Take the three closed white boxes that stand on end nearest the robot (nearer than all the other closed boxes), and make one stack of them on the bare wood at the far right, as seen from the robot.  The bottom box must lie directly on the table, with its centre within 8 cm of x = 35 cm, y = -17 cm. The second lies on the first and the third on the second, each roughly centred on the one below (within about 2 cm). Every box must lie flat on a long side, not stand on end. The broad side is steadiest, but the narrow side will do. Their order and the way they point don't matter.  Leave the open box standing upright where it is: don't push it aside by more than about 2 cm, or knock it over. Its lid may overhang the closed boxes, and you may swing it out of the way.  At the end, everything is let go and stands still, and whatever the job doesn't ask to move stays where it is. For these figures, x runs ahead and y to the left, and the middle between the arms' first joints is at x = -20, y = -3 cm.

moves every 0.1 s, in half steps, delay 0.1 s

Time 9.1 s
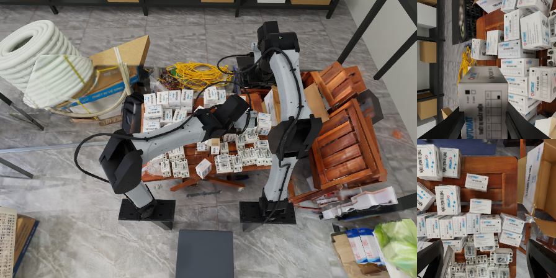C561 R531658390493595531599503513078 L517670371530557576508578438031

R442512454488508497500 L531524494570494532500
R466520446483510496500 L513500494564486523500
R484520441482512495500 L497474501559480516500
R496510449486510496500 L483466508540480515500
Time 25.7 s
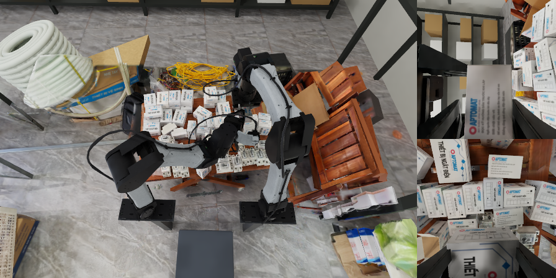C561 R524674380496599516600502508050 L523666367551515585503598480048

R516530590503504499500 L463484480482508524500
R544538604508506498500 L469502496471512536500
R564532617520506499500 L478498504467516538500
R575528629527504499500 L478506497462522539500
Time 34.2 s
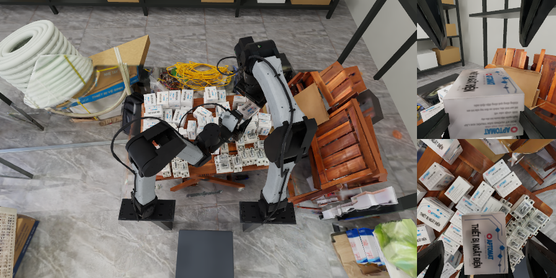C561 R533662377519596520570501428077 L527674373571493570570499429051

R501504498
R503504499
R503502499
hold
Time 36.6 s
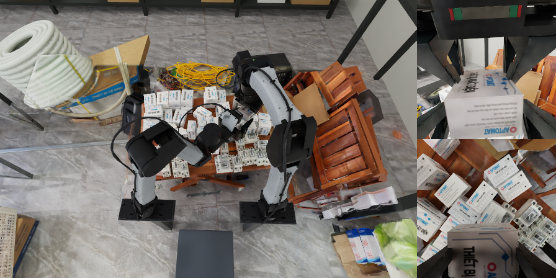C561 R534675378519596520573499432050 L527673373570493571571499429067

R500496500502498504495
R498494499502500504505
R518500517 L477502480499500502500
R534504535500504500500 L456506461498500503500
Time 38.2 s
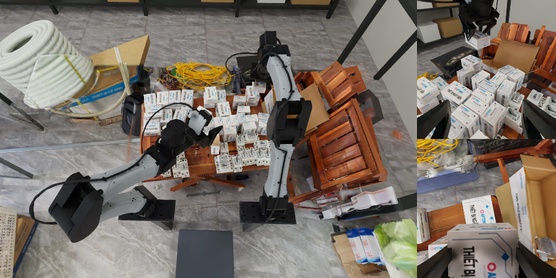C561 R546683423501590544600501494050 L497666359570519569570498429067

R484550542497478501500 L498502503
R489528527499486502500
R492514519501492503500
R494514513
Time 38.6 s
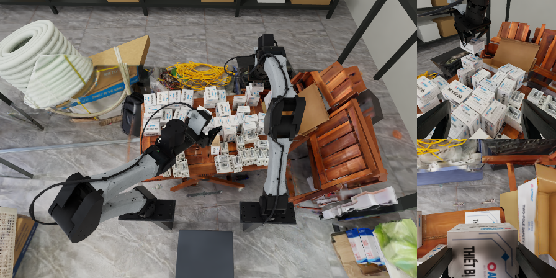C561 R545687427498590543600501504050 L496667360570519569570499429067

R495518511
R495518511
R496520507
R496518502
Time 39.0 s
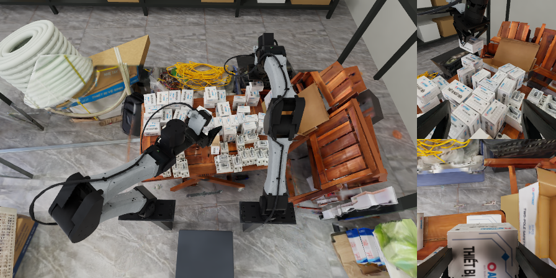C561 R544688428497590543600501505050 L496667360570519569570499429067

R499508502
hold
hold
hold
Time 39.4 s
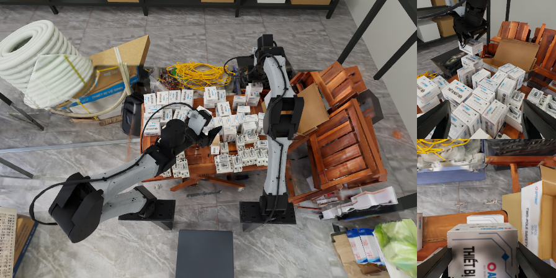C561 R544689428496590543600502505050 L496667360570519569570499429067

hold
R501520498496502499500
R499542497488502499500
R500552493487502498500
R499554490487502498500
R501542488491500499500
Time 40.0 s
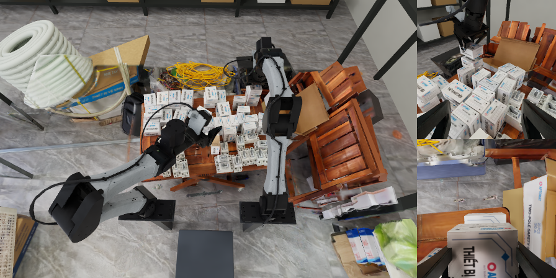C561 R544695427496593538600502505050 L496667360570519569570499429067

R501540488494500498500
R499536490
R500522493498502499500
R499510497500502500514
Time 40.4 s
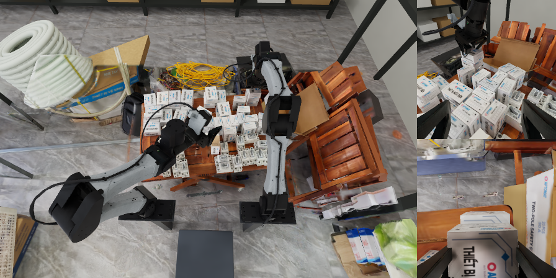C561 R544699427496593537600502505050 L496667360570519569570499429067

R500510493498502499509
R500480493503500499500
R501452496506500499500
R501426481507502500521
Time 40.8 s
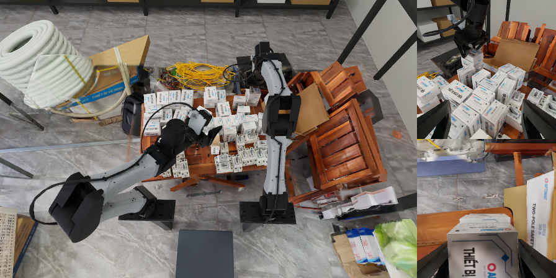C561 R544700427496593536600502505059 L496667360570519569570499429067

R503398471510502499521
R508384438510502499510
R512372410512502501500
R515388406510502499500
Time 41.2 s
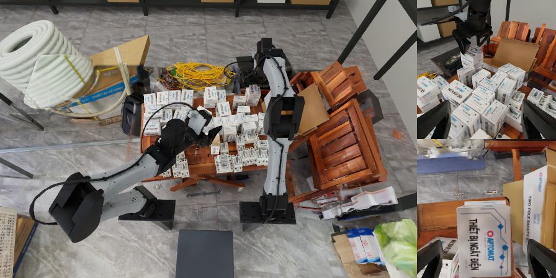C561 R545688419496593537600502504080 L496667360570519569570499429067

R512412421510500499500
R505454450
R501484469
R499496483
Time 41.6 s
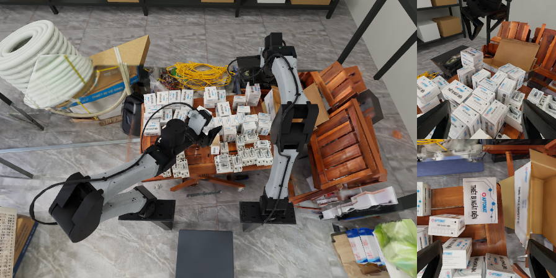C561 R546677412497591541600502504080 L496667360570519569570499429067

R500496486
R500494486
R500492486
R501488488
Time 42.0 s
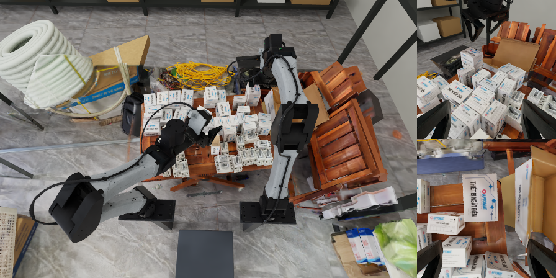C561 R546679410497592539600502504080 L496667360570519569570499429067

R500484493
R499488497
R500496500
hold
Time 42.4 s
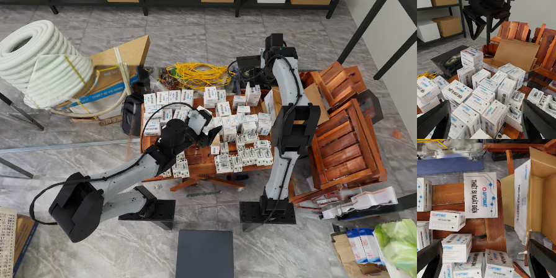C561 R546676410497591541600502505080 L496667360570519569570499429067

R500504500
R500504500
hold
hold
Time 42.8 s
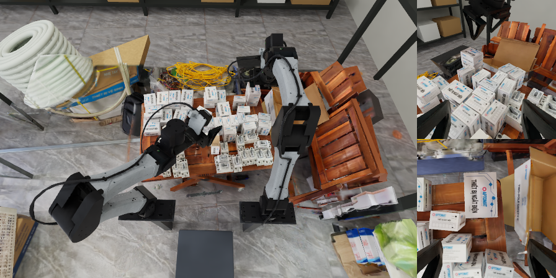C561 R546676409497591541600502505080 L496667360570519569570499429067

hold
hold
hold
hold
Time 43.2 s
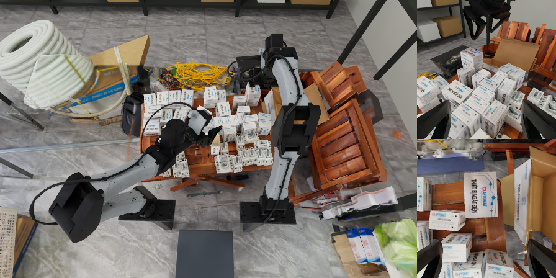C561 R546676409497591541600502505080 L496667360570519569570499429067

hold
hold
hold
hold
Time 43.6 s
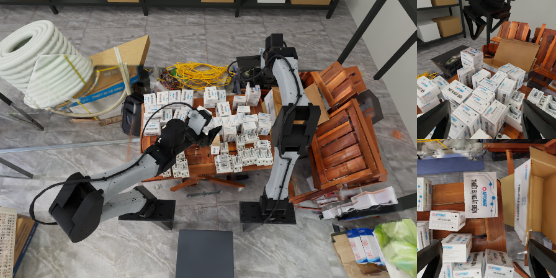C561 R546676409497591541600502505080 L496667360570519569570499429067

done
